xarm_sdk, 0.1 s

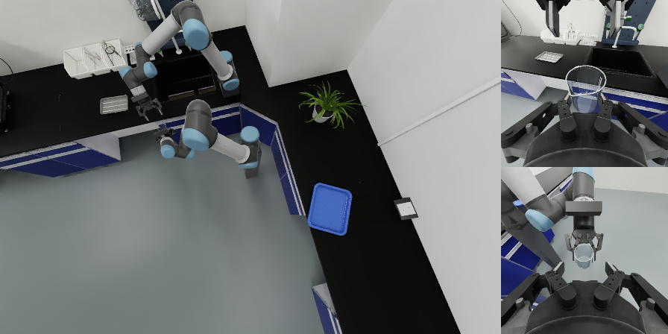R 552 -13 328, -12 70 -71, 99 17 0, 85. L 539 52 230, 14 -80 -58, -98 -17 0, 54. Camera 140 763 1468, -7 -23 -97, -95 30 0
right.set_servo_cartesian([551.6, -13.1, 327.9, 179.6, -45.1, 99.9])
right.set_gripper_position(849)
left.set_servo_cartesian([538.7, 52.0, 229.5, 179.9, -54.8, -79.9])
left.set_gripper_position(535)

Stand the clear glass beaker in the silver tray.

right.set_servo_cartesian([544.6, 15.5, 295.0, 179.9, -45.1, 99.6])
left.set_servo_cartesian([538.7, 52.0, 229.4, 179.9, -54.8, -79.9])
left.set_gripper_position(135)
